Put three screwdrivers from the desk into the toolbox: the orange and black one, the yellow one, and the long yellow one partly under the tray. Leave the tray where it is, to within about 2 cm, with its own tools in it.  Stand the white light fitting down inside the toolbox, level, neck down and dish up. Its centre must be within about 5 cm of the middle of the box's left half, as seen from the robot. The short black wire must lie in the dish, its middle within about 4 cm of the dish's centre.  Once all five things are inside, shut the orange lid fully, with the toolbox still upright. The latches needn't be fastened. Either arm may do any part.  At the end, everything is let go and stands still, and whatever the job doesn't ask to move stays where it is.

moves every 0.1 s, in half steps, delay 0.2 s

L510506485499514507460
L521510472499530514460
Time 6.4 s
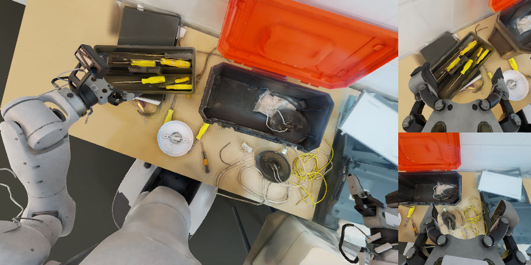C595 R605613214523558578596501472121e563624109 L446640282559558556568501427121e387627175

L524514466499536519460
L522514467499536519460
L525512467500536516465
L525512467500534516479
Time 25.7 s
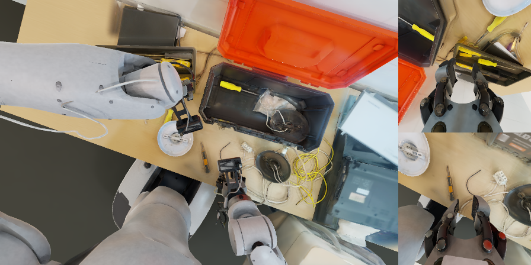C595 R519668202486591538599510514029e565623110 L481652267512599506405513473033e406549260

R458536487490496503500 L454532487491532508500
R465532487490498503500 L465544487489534509500
R467530486490498503500e506500522 L472554486489534509500e546488504
R478524490495500503500e516492521 L482558489491532508500e565488505
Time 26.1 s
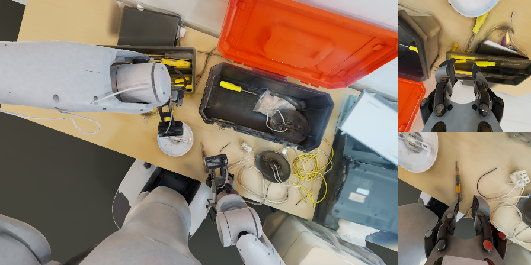C595 R510674201483593532598512518029e564625116 L472659264506600496400506499033e407548260

R491518492497500502500 L484552495493528508500
R497516490 L492546498495520507500
R499514489 L494528497496510505500
R501512490e518486508 L496522498496510505500
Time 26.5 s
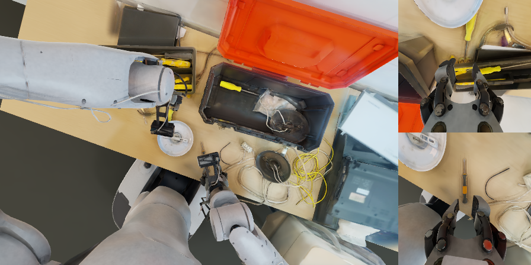C595 R506676200481593530597513520029e565625120 L470670262500599489402502519033e416548260

R503510489e525482511 L496522498497512502500e532502500
R509510492 L495524496497510502500
R508510491 L493518499498508504500
R507510492 L498516501499506503500
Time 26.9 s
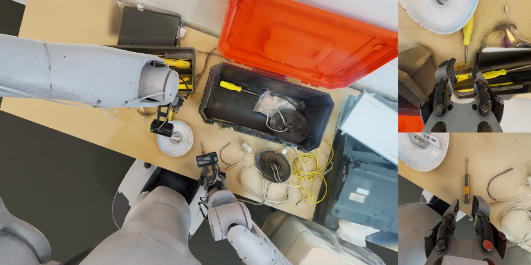C595 R505676200481593530597513521029e567624121 L470673261498599487403502525033e421549261

R502508492e517486509 L496514498499506503500
R502506495e520486514 L496514498498506501500
R504502500 L496512498497506502500
L496512498498506504500
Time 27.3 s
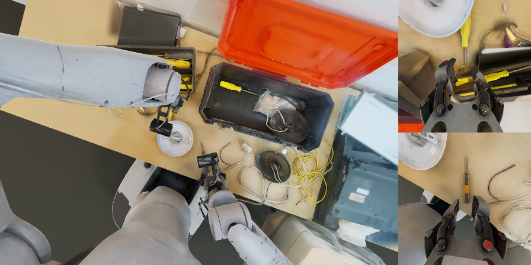C595 R505678199481594529597514519029e568623121 L470676261497599486405501530033e424551261

L500508500
Re512490514 L500504500
Re511492515
hold
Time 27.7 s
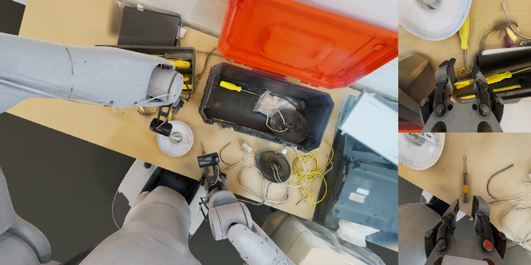C595 R505678199481594529597514518029e569622122 L469678261495599485405500533033e426552261

hold
hold
hold
R495526503
R491546508497500499500
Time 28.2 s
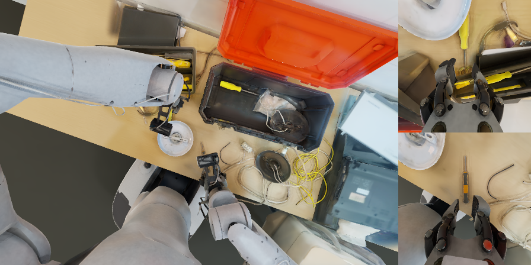C595 R505678199481594529597514519029e570621123 L469678261495599485405500533033e426552261

R489542504
R488532507
R490530506
R490528503
